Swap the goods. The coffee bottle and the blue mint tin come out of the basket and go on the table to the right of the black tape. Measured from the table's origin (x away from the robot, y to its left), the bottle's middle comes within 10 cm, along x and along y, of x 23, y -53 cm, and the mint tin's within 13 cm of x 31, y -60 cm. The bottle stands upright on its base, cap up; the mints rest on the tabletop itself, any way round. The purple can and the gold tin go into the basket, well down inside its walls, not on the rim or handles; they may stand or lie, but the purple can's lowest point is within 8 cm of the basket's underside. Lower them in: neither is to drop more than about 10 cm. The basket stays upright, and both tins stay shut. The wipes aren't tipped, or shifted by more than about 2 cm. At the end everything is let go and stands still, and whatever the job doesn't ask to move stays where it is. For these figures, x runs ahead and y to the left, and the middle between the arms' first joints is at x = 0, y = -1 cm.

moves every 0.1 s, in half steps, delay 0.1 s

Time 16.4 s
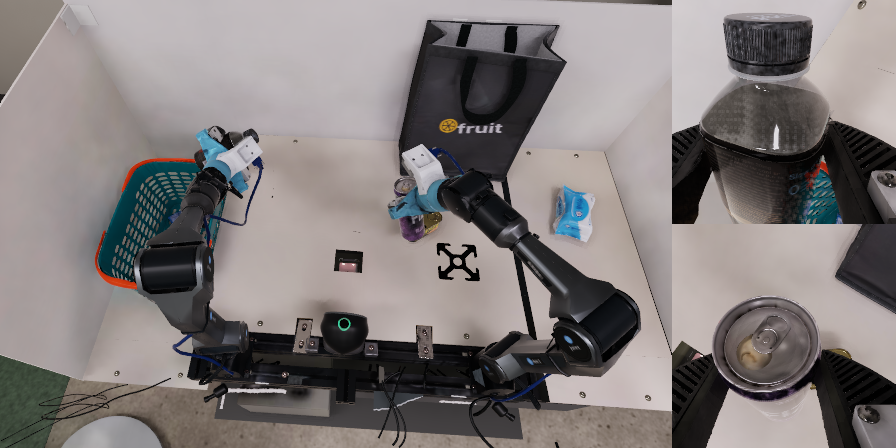C560 R534692378479582553589493546055 L441701426505546589553574458069

R354498502521506511490 L626500537514526427490
R362502504521506511490 L620504531508522423490
R366504504521506513490 L614502529503522422490
R372508501521506513490 L606502526500520422490
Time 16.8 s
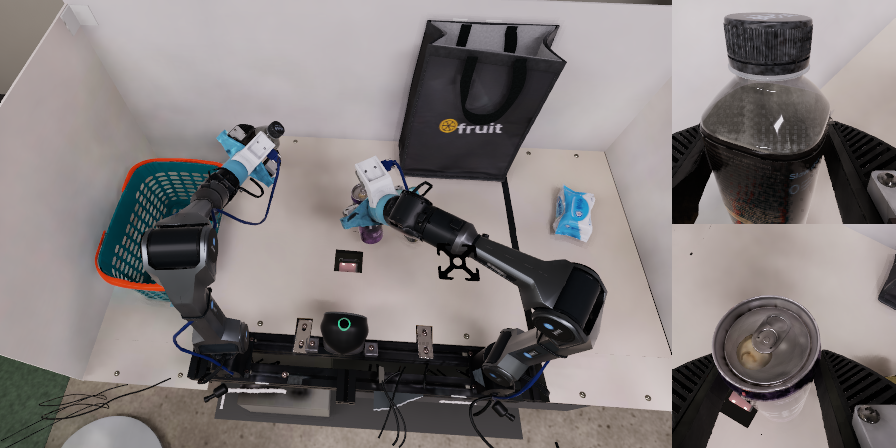C560 R512694376478577560591493542055 L460704431531536588572551454069

R376510501521506515490 L602502524498520422490
R386514501521504515490 L591508519498520428490
R394518502519504515490 L583510515496518432490
R408526501517502513490 L569516512497516440490
